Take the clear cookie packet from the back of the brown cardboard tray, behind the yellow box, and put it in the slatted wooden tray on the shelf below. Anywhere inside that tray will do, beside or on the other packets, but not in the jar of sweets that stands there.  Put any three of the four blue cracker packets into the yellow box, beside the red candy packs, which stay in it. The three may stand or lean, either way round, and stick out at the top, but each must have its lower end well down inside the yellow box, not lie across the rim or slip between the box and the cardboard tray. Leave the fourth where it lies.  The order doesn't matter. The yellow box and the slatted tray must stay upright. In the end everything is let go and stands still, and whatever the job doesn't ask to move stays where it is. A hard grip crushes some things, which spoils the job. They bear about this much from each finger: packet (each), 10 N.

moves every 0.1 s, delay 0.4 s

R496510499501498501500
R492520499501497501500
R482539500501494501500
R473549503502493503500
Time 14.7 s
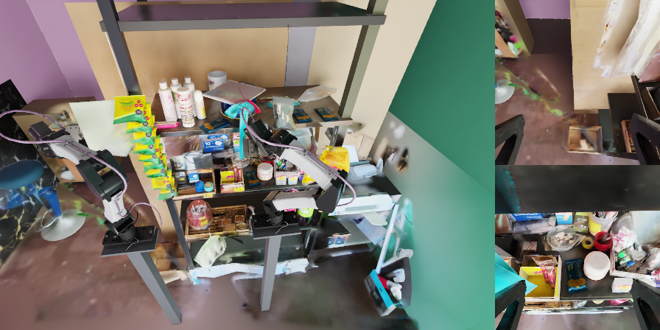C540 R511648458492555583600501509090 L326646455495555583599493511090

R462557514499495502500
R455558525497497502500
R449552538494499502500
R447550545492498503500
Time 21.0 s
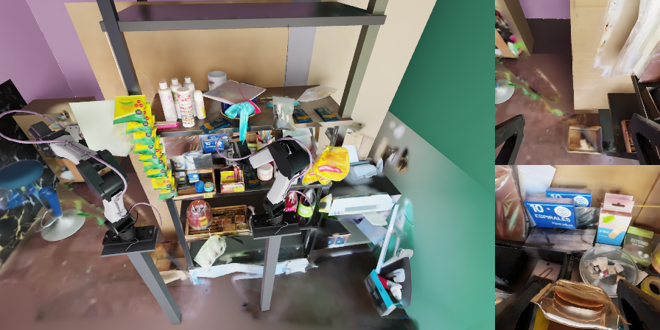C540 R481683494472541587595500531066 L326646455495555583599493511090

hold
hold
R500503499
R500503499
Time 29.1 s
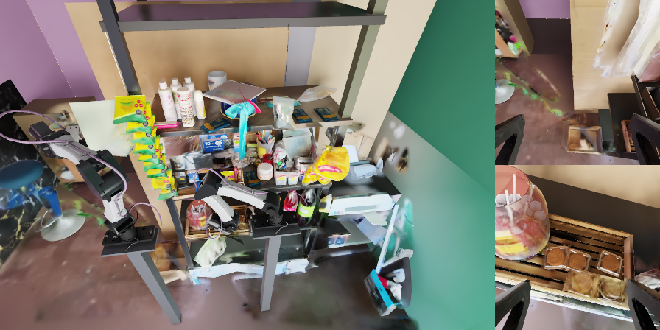C540 R467766455485561578593483531083 L326646455495555583599493511090

R549467481482486474500
R549471485482488478500
R551473486482489481500
R553477490482490485500
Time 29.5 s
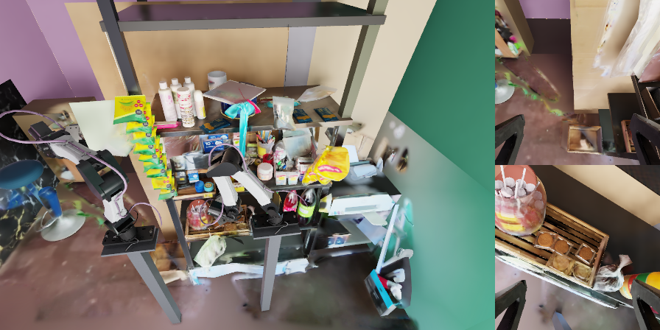C540 R473745449488572569582468547089 L326646455495555583599493511090

R554480492482491487500
R555485497483492490500
R553488498483491493500
R549495500485491496500
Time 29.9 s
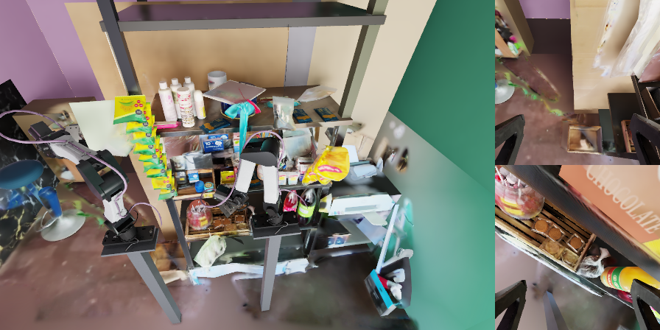C540 R482729449488579560575468558089 L326646455495555583599493511090

R542498501487489500500
R531504502489487505500
R522505505492486510500
R509504510497485516500
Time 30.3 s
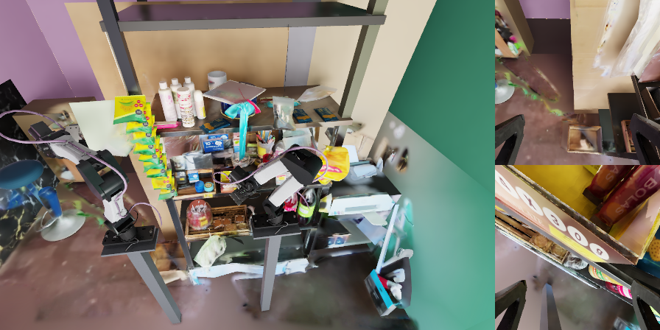C540 R496717456487582556577473558089 L326646455495555583599493511090

R498500516501484522500
R486495521505484525500
R479491524508485527500
R476487522509486524500
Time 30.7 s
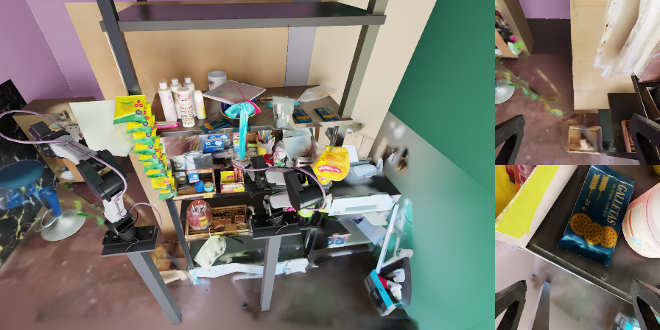C540 R514715463485583553581480555089 L326646455495555583599493511090

R476484519510488521500
R480484513508490516500
R484487508505492512500
R487492503502494508500
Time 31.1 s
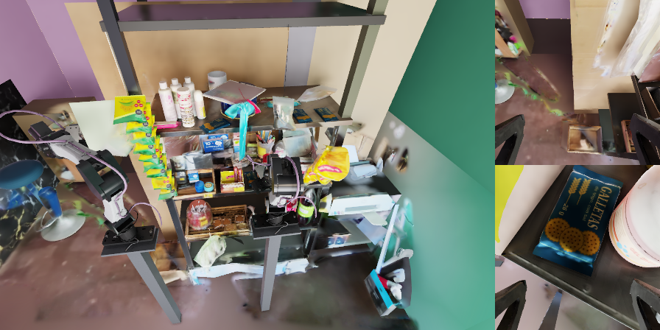C540 R515717468469579553581493558089 L326646455495555583599493511090

R489494501501495507500
R490495500500496506500
R491496499500496506500
R492497499499496505500
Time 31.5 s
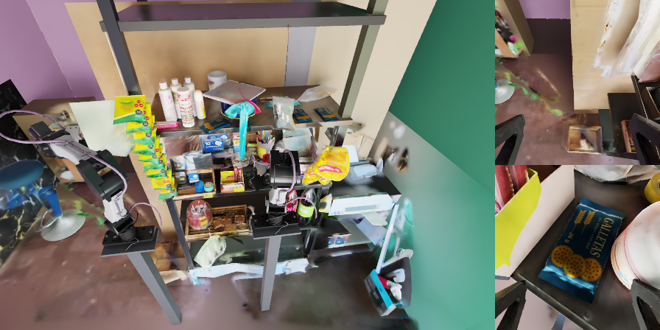C540 R511714472457571556578497563089 L326646455495555583599493511090

R494497500500497504500
R497497501
R499498501
hold
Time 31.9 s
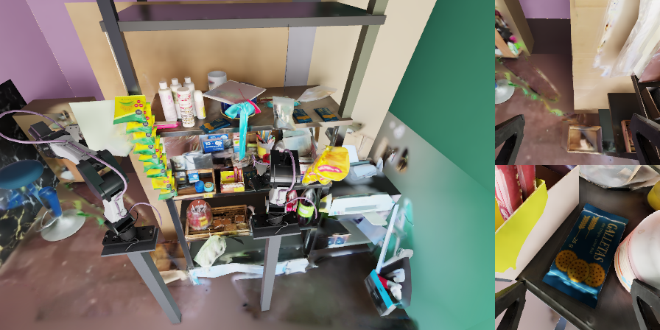C540 R510714472454569556577499564089 L326646455495555583599493511090

hold
hold
hold
hold
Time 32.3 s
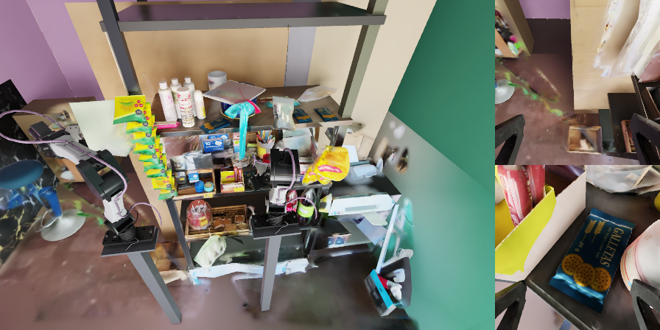C540 R508713472451568554575502566089 L326646455495555583599493511090

R501503501498504498500
R501506501497508497500
R502510501495514496500
R503513501493519495500
R506516500493521495500
R508518499493521495500
R510520499494517496494
R509520499495513497494
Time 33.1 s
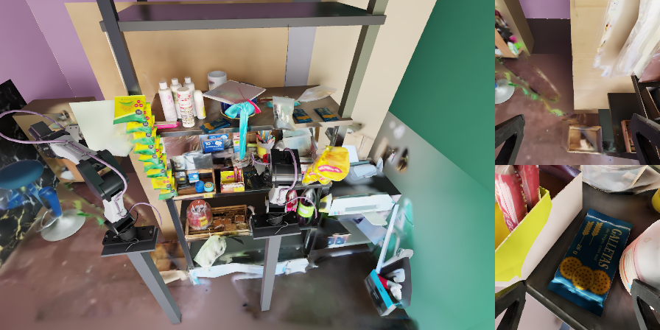C540 R508713473455570556578501562089 L326646455495555583599493511090

R508519498497510497500
R505516498499507498500
R506512497500507498500
R509509497500509498500
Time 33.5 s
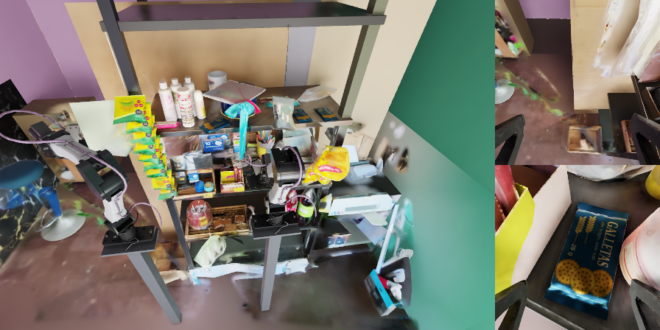C540 R508717474466574557587502549084 L326646455495555583599493511090

R511507496500511498500
R513506494500513498500
R513506493499513498500
R513504493500513499500
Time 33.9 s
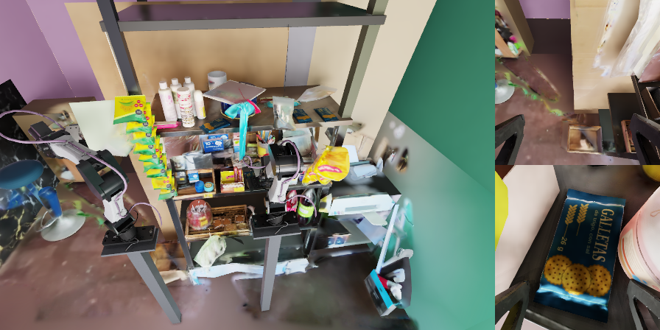C540 R509720474469575558589502545084 L326646455495555583599493511090

R510504494500510499500
R508505494499508498500
R506505494499505498500
R505504495499504498500
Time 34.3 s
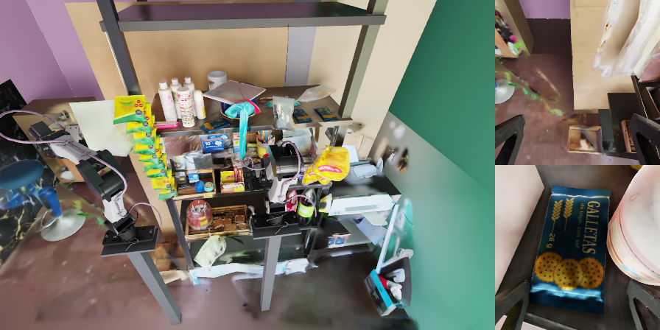C540 R512721474474575561593502537084 L326646455495555583599493511090

R505504494499503498500
R504504494499503498500
R504505494499502498500
R503505495
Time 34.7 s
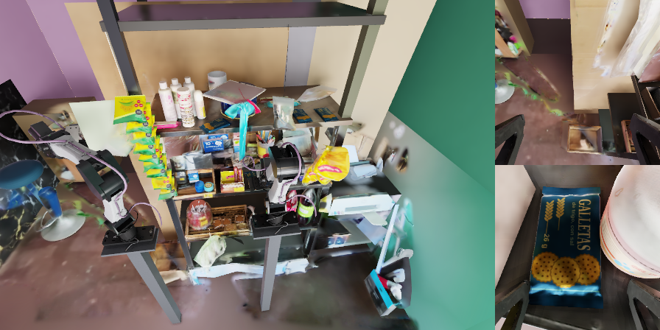C540 R513721474477575562594502533084 L326646455495555583599493511090

R502503497
hold
hold
hold
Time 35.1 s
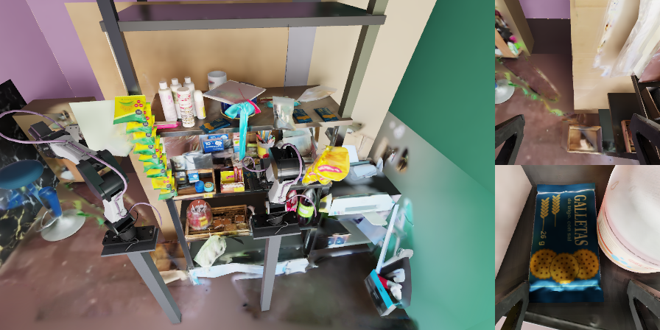C540 R514721473479575563595501531084 L326646455495555583599493511090

R494498502501499501500
R489496505502498501500
R487496508503497501490
R488496511503497502490
R492497512503499501495
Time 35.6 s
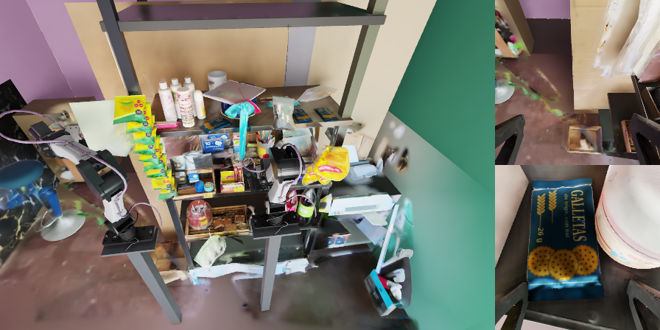C540 R514722473480576562595500530084 L326646455495555583599493511090

R494499511
R495499509
R497499507
R499500505
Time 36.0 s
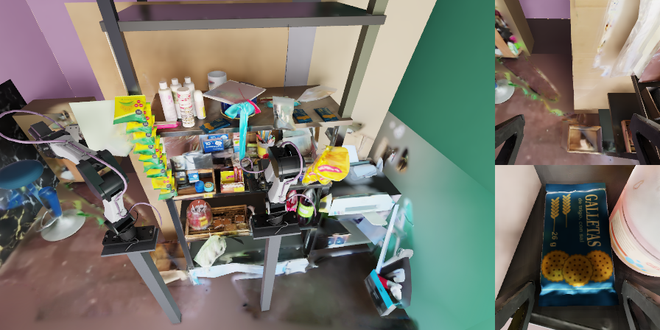C540 R511722473478575563594501533074 L326646455495555583599493511090

R499500504
R499500503
R499500503
R499500502
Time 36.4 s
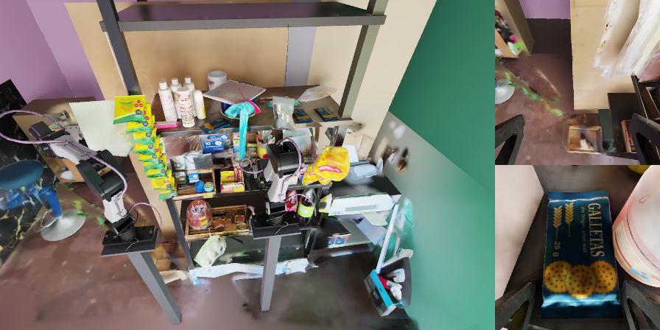C540 R510722475477573564594501533074 L326646455495555583599493511090

hold
hold
hold
hold
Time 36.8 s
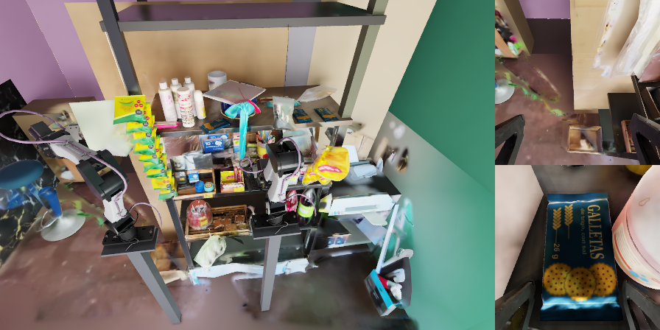C540 R509722476477573564594501533074 L326646455495555583599493511090

R500500500500499500484
R500500500500499500484
R500500500500500500491
hold
hold
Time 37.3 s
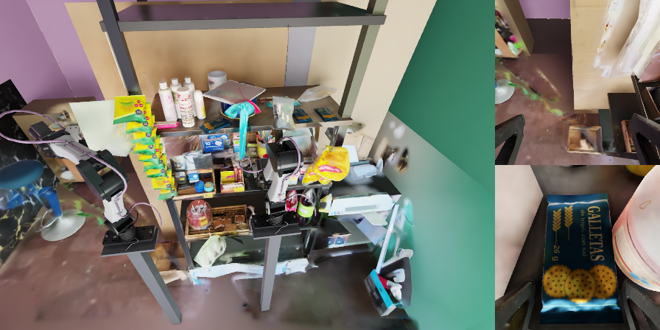C540 R509722476477574564594501533071 L326646455495555583599493511090

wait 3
R500496500
R500492499
R502486496
R503481494
R504475493503501502500
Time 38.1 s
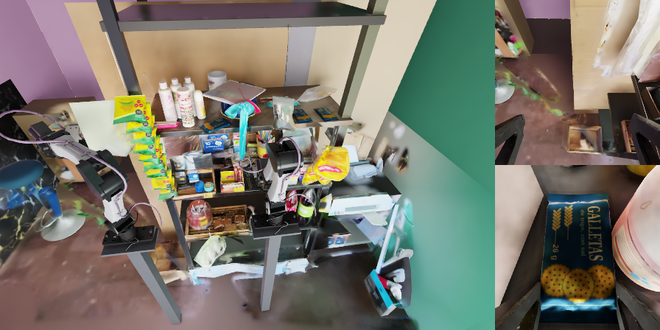C540 R509722476477574564594501533060 L326646455495555583599493511090

R505472490502503503500
R501461490502509511500
R498450492502515519500
R489445490497520529500
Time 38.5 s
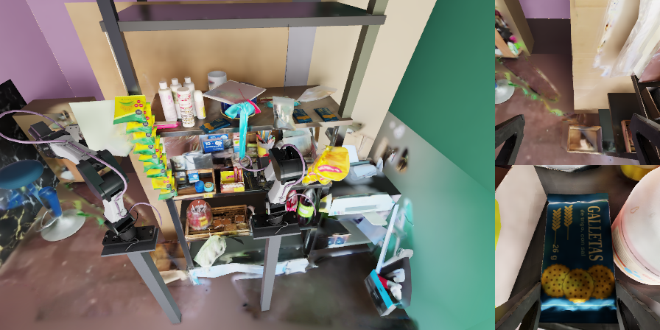C540 R510718474477573564594500533060 L326646455495555583599493511090

R482446484491521536500
R473454476482520539500
R469461470476519541500
R466466467471518540500
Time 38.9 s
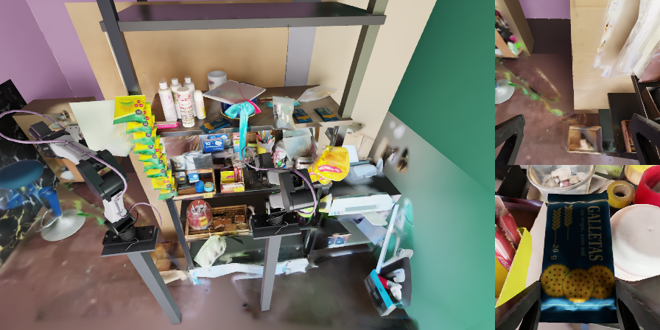C540 R509703473475565572596509526060 L326646455495555583599493511090

R466467466469518540500
R466470467467518538500
R465473468464518537500
R465483473461519533500
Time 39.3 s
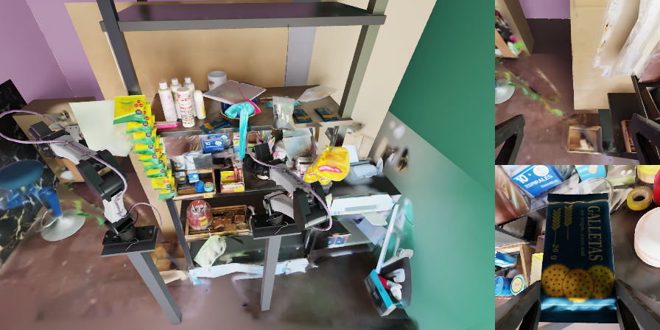C540 R498686466461562568589545510060 L326646455495555583599493511090

R465491477458520530500
R466500483458521526500
R466504487459521523500
R470504492465519520500
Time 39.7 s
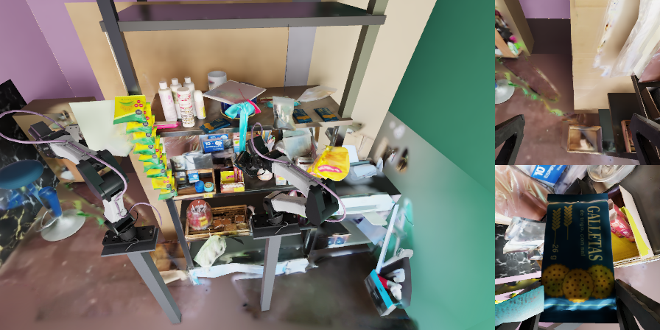C540 R484676454445565553564573476060 L326646455495555583599493511090

R471501495471518518500
R476495498479514515500
R478491499485511513500
R484487502492507511500
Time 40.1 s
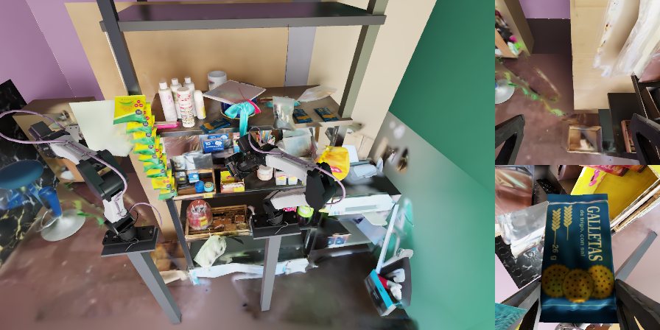C540 R475680448442574534543564436060 L326646455495555583599493511090

R488487502497504509500
R491487502500502507500
R492488502501501506500
R493488502502500505500
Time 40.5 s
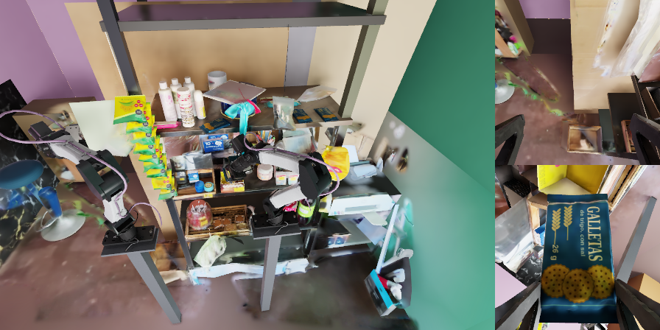C540 R470683447441576527530552420060 L326646455495555583599493511090

R493489502502499505500
R494490502502499504500
R496492501502499503500
R498495500
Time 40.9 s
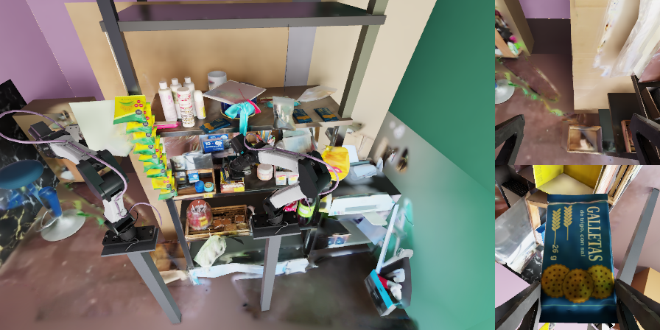C540 R469683447440575527526550418060 L326646455495555583599493511090

R499498500
R500499500
hold
hold
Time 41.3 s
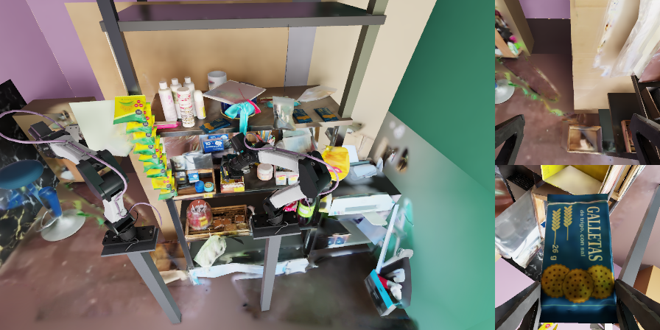C540 R468680448437573527525552419060 L326646455495555583599493511090

R500503505499501503500
R499505511499502505500
R498509517498502507500
R499516520497503507500
R498523517494501505500
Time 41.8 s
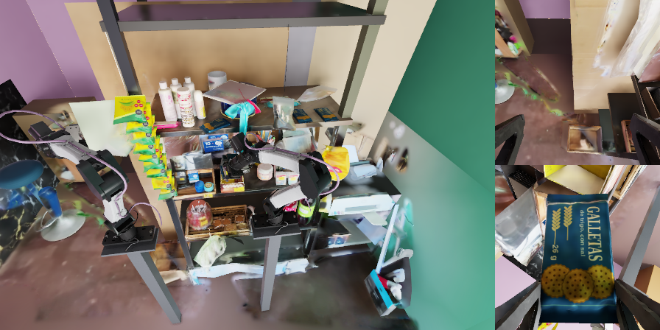C540 R467679448436572527525553419060 L326646455495555583599493511090

R496524513494500503500
R495523510493498502500
R496524508493498500500
R499525507492499499500
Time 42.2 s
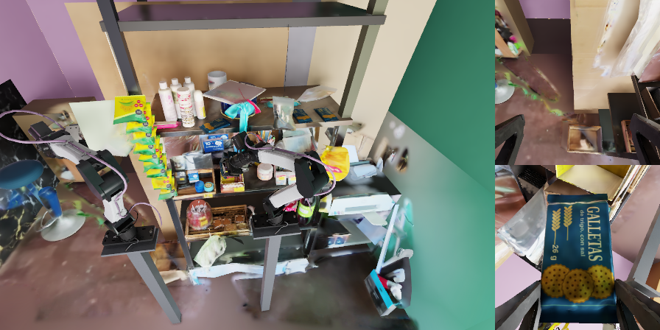C540 R466680453432567529518554418060 L326646455495555583599493511090

R500524506491499498500
R500519505492500497500
R500515505493500496500
R500507504496500498500
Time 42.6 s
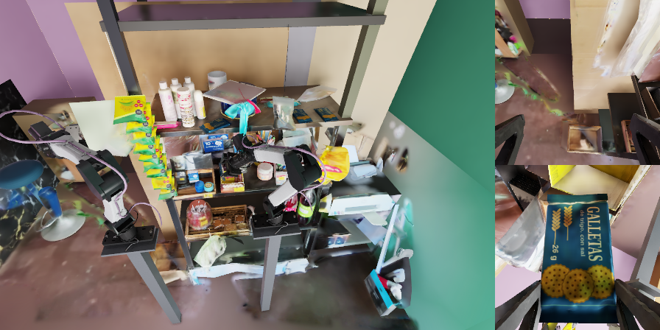C540 R464685457430568524517548414060 L326646455495555583599493511090

R501504502497500499500
R504506499497500498500
R504506499497500498500
R504506499497500498500
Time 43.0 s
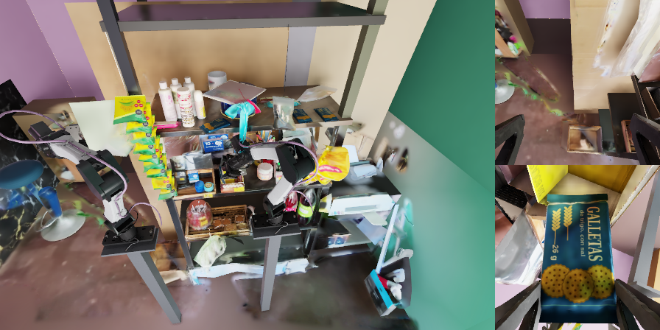C540 R463690459432571519518542411060 L326646455495555583599493511090

R504507499497500498500
R504506498
R503504498
R502502499
hold
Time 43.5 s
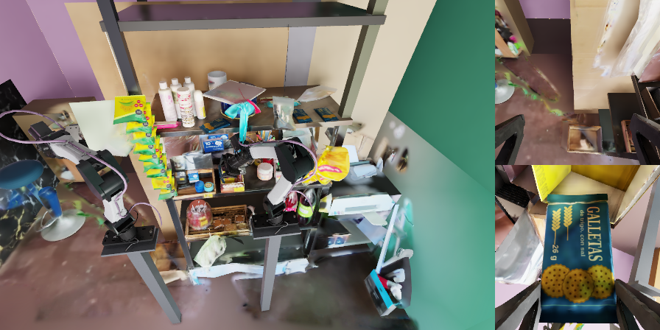C540 R463689459432571519518541410060 L326646455495555583599493511090

hold
hold
hold
R500500500500500500530
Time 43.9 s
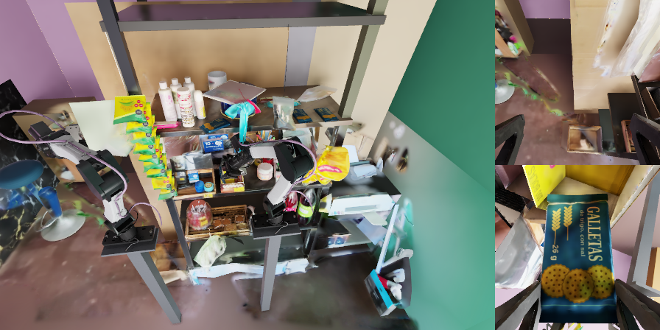C540 R464691459433572517519539410060 L326646455495555583599493511090

R500500500500500500530
R500500500500500500517
hold
hold
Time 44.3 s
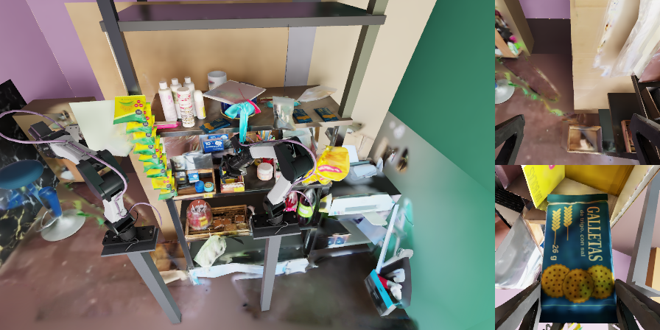C540 R464691459433572517519539410066 L326646455495555583599493511090

hold
hold
hold
R501495497504500502500
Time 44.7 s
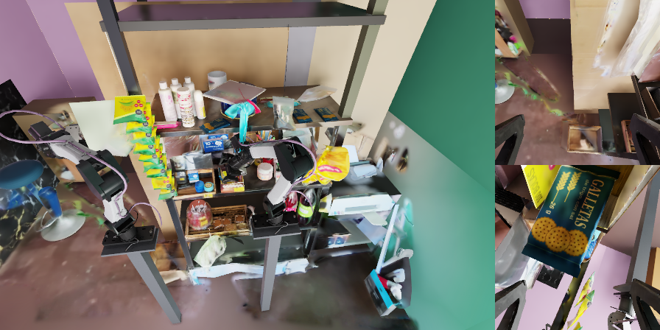C540 R464691459433572517519539410089 L326646455495555583599493511090

R502491494507500504500
R504481485511500504500
R507477478513500503500
R512476469513498495500
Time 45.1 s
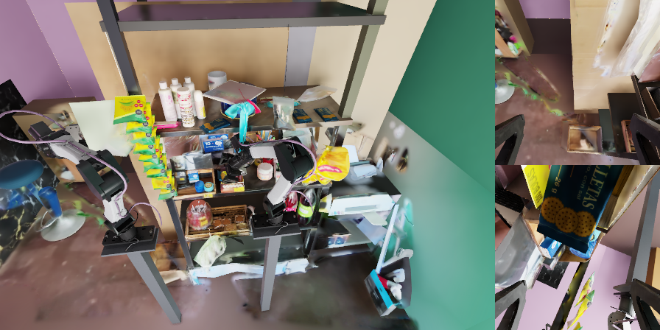C540 R464691459433572517519539410089 L326646455495555583599493511090

R517477465513498489500
R539481473512497481500
R558480485514496476500
R576481495516496474500
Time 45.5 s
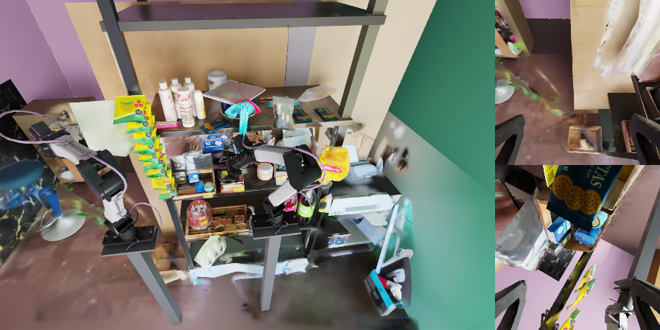C540 R464681453428565524519552417089 L326646455495555583599493511090

R584485495516495472500
R584489489514494470500
R578489484513492469500
R570488480511492469500
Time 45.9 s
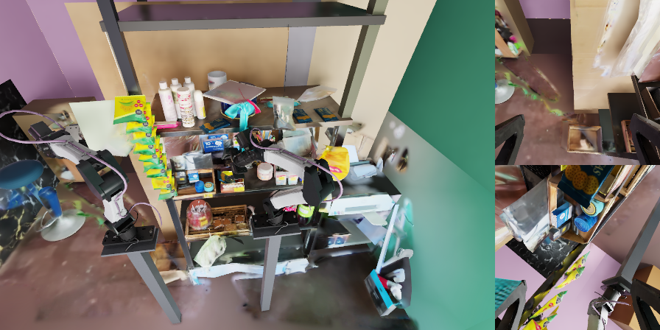C540 R473671448434569531528560425089 L326646455495555583599493511090

R565486479510492469500
R559483479509492468500
R554481481508492467500
R549480484505490466500
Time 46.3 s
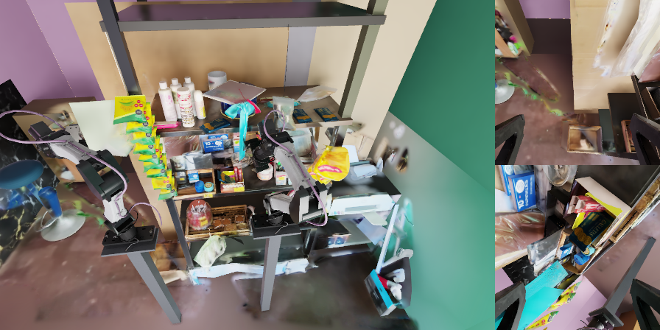C540 R501663450455575548540565435089 L326646455495555583599493511090

R547479488502490466500
R546477493500487466500
R546474496500486467500
R545469503502481468500
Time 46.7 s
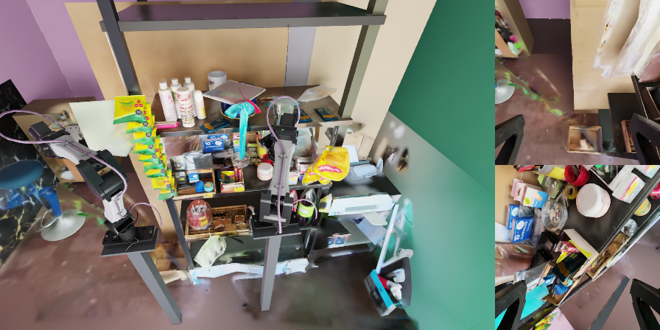C540 R523654447483579560556557440089 L326646455495555583599493511090

R543464509503477469500
R537457523509468471500
R532452535514461474500
R519453543518457478500
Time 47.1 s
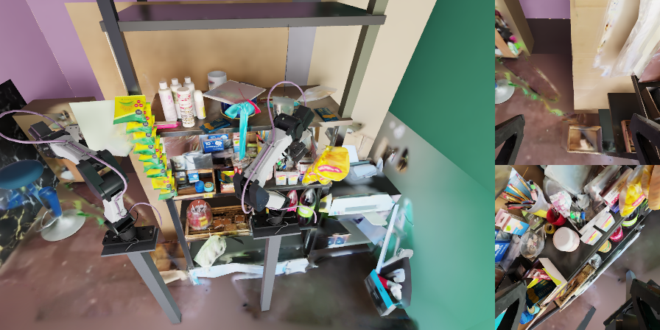C540 R542644445511578561572537441089 L326646455495555583599493511090

R508456548521456481500
R497463544521460485500
R492467539520465487500
R487472530518472490500
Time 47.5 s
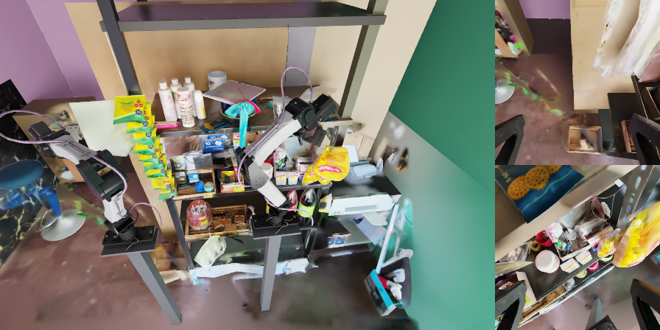C540 R560628453514569571593516466089 L326646455495555583599493511090

R487478523515478492500
R489486514510486496500
R491491509507491498500
R492495506504494500500
